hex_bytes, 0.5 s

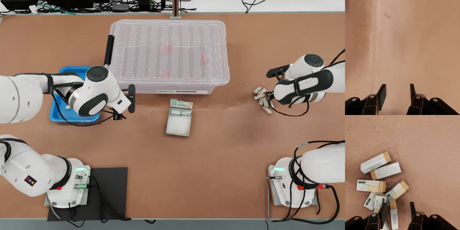R 523 1004 461, 1 100 2, 96 -2 28, 42. L -259 934 358, -2 100 -1, 6 -1 -100, 42. Camera 1040, -1 94 35, 100 1 0

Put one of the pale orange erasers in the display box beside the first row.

8008008008008008008745276B181F7F77FC77E878
